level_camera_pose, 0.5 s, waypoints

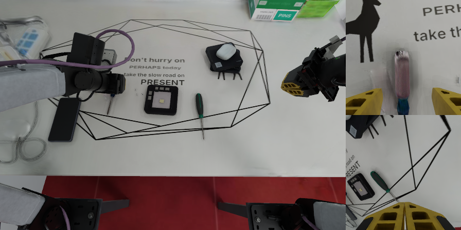R 291 388 258, -37 89 26, 71 46 -54, 0. L -208 507 349, 5 85 52, 99 0 -11, 49. Camera 555, 0 91 41, 100 0 0
R573597314463589526571546446000 L448627337505585552599500489049

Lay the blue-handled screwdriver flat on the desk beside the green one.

R573597314463589527571546446000 L447639337504586551600501491042
